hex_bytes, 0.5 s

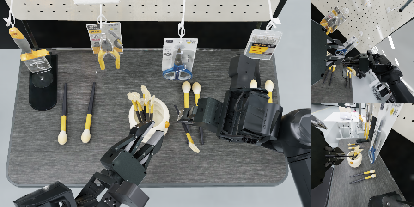R 70 930 360, -56 78 27, 78 61 -12, 7. L -7 878 307, 60 2 80, 61 64 -47, 26. Camera 1143, 0 92 39, 100 0 0

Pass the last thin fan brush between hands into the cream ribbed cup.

7635CD7F79496598CBFFF8E281077380C90A9F9C25
